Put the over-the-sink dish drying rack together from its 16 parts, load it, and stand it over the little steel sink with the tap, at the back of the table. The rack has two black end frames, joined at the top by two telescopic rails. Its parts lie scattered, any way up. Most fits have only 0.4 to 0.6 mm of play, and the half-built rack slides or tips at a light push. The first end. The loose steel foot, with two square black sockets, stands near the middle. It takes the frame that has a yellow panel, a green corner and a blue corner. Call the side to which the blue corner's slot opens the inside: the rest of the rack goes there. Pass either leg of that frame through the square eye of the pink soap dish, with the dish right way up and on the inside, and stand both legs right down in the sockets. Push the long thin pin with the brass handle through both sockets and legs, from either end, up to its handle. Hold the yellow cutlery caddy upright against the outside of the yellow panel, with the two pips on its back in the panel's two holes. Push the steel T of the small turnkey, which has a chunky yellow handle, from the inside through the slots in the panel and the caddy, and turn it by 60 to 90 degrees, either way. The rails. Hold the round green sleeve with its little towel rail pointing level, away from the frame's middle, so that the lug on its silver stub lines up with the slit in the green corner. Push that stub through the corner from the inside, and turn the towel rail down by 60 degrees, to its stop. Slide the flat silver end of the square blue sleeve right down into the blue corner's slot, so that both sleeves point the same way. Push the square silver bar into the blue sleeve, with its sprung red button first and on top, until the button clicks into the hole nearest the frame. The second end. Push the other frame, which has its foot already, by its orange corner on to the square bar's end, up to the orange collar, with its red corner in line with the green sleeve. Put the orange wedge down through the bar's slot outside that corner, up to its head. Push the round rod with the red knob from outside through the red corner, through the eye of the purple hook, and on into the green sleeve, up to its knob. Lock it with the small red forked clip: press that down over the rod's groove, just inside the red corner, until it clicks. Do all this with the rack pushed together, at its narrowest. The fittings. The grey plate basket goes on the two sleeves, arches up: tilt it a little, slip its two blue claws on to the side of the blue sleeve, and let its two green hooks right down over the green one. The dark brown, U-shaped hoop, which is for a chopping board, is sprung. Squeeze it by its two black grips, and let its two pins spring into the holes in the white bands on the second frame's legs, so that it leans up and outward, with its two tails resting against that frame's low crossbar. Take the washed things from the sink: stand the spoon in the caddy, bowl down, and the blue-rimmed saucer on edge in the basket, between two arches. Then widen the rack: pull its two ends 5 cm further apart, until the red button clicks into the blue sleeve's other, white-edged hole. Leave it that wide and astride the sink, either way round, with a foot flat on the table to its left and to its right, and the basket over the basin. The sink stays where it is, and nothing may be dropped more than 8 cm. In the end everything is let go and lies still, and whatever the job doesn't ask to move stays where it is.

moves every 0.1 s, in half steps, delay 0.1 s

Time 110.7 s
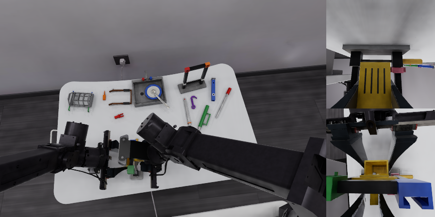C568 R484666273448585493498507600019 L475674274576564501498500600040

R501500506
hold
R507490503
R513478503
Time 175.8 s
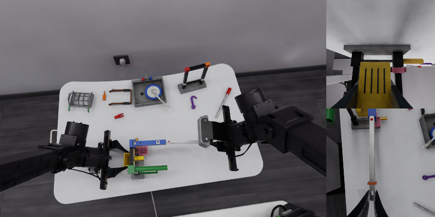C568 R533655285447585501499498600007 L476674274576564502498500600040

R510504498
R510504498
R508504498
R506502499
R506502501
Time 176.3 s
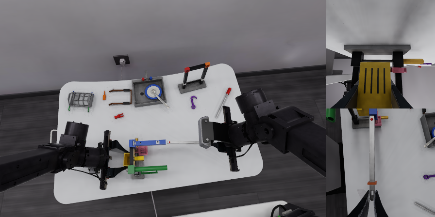C568 R534655285447585501499499600007 L476674274577564501498500600040

R504502501
hold
hold
hold
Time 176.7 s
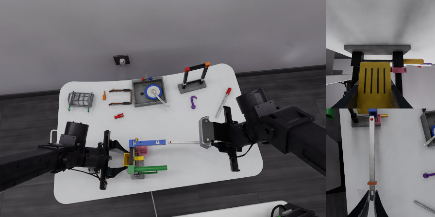C568 R535656285448585501499498600007 L476674274577564501498501600040

hold
R500498502501496496494
R499494506504494491494
R500490510504494489494
R500490512503494487494
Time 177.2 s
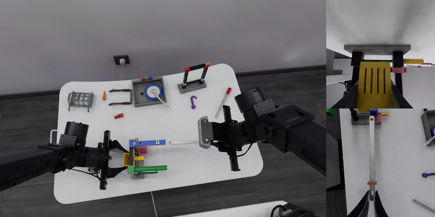C568 R535655286452588501497497600007 L476674274577564501498501600040

R495496507502496491494
R490498502
R492500502
R496500503
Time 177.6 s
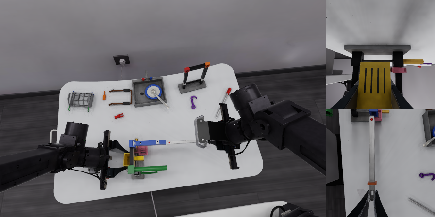C568 R534654286455589501494496600007 L476674274577564501498501600040

R499500504
R497498505
R499498504
R499498504
R499500504
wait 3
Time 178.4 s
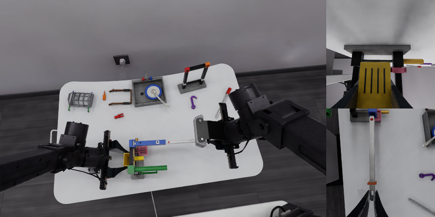C568 R534654287455589501495496600007 L476674274577564501498501600040

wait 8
R496500501
R494500499
R492498500
R494500499
R489500498
R485500497
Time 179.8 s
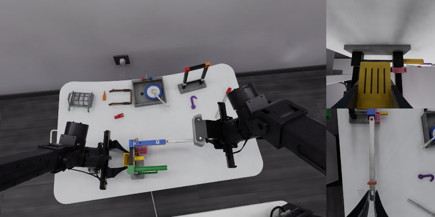C568 R532654287455589501495496600007 L476674274577564501498501600040

R487500498
R487500498
R483500497
R485500499
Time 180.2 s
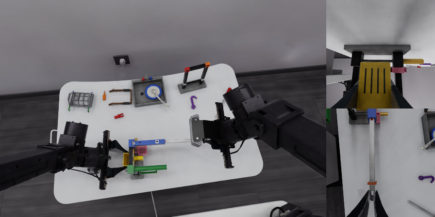C568 R530654286455590502495496600007 L475674274577564502497501600040

R494500499
hold
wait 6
R489500498
R483500497
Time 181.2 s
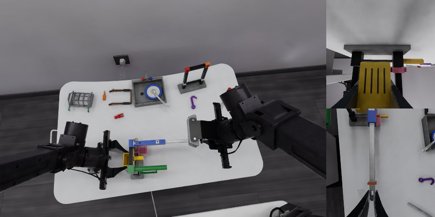C568 R529654286455589501495496600007 L475674274577564502497501600040

R477500499
R478500500
R476500501
R478500500
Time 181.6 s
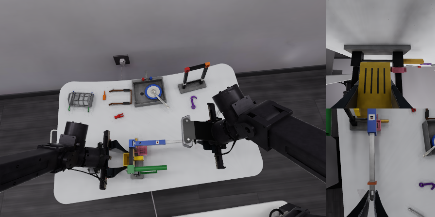C568 R525654286455589501494496600007 L475674274577564502497501600040

R475500499
R478500500
R478502500
R478502500
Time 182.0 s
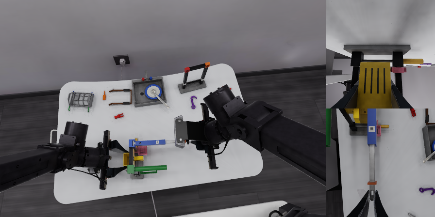C568 R520654286455589501494496600007 L475674274577564502497501600040

R486500501
R488500500
R488500500500500502494
R486500501
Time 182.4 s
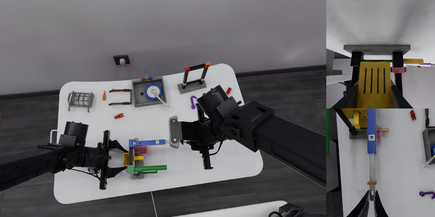C568 R517654286455589501494496600007 L475674274577564502497501600040

R486500501
R484500499
R486500501
R492500502
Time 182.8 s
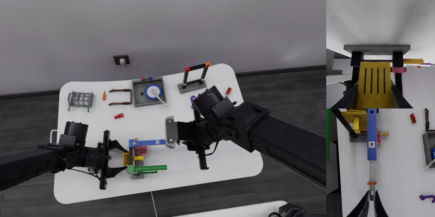C568 R515654286454589501494496600007 L475674274577564502497501600040

hold
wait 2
R496500501
R492500500
R492500500
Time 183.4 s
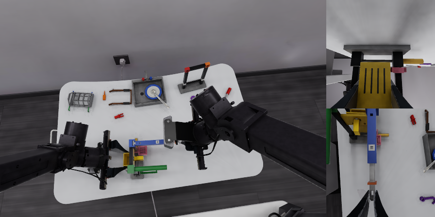C568 R514654286454589501494496600007 L475674274577564502497501600040

R494500499
hold
hold
hold
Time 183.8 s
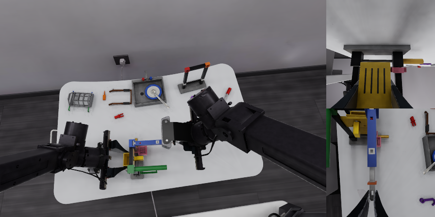C568 R513654286454589501494496600007 L475674274577564502497501600040

hold
R500500500498500498514
R500500500498500498509
R502500500498500500506
R504502497
R504502497
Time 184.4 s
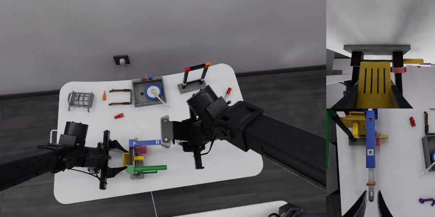C568 R513654286454589501495496600016 L475674274577564502497501600040

hold
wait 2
R506488499
R510478500
R516464501
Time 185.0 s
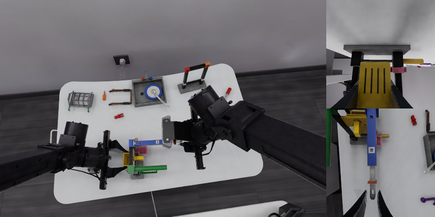C568 R514653285454589500495497600016 L475674274577564502497501600040

R519454502
R519458514504506499500
R518466527504514499500
R512484559506534499540
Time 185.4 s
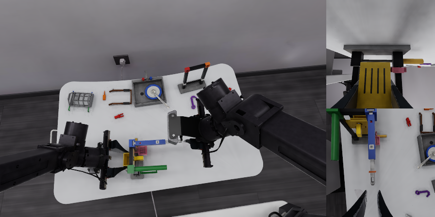C568 R517646287454589502498496600016 L475674274577564502497501600040

R507498586510550500540
R504518618515566505540
R503528634516576509540
R510536639520584516528
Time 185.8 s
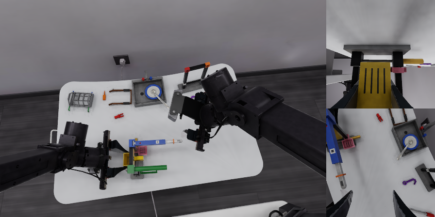C568 R518649305457587524533491594076 L475674274577564502497501600040

R519538633520586520512
R533538622522586526500
R544536614522584530500
R549532598522578530500
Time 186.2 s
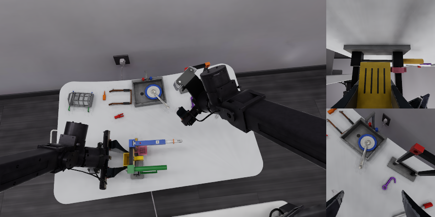C568 R524659325466578552576490564088 L475674274577564502497501600040

R549528588524570530500
R538524576522556526500
R531524569519544523500
R515514552513526516500
